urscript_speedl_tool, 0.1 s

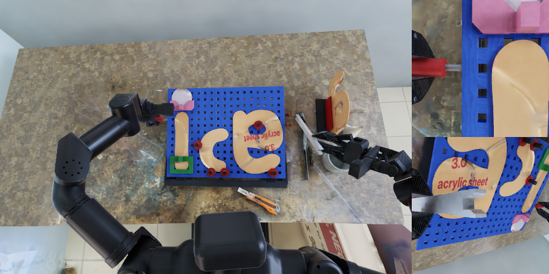R 321 901 249, -69 53 49, 3 -66 75, 20. L -331 1049 404, 1 99 16, -3 16 -99, 22. Camera 1127, -9 95 28, 100 9 0

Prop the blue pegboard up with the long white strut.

speedl(in_tool([0.000, 0.000, 0.000, 0.00, 0.00, 0.00]), a=5) # right
rq_move(255) # right
speedl(in_tool([0.000, 0.010, -0.037, 0.00, 0.00, 0.00]), a=5) # left
rq_move(255) # left
